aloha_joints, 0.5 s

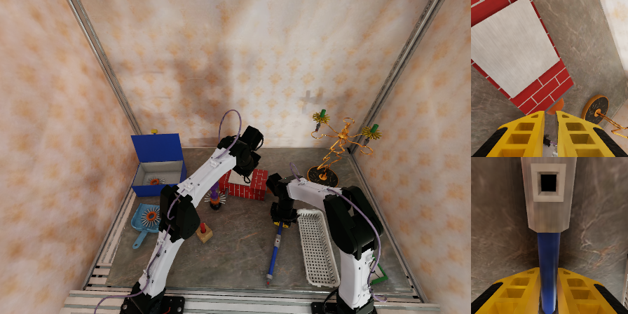R joints 27 116 77 -57 -2 45, 301 -143 18, -10 -2 -100, -31 -95 5, 14. L joints -32 133 137 -65 -4 -84, 458 -10 185, 43 -22 -87, 65 -59 47, 10. Camera -86 24 823, 69 3 -72, 4 -100 -1
[-0.559, 2.325, 2.391, -1.137, -0.073, -1.472, 0.11, 0.475, 2.025, 1.349, -0.987, -0.029, 0.792, 0.15]

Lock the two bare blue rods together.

[-0.405, 2.363, 2.333, -1.125, -0.022, -1.663, 0.10, 0.475, 2.025, 1.349, -0.987, -0.029, 0.792, 0.00]
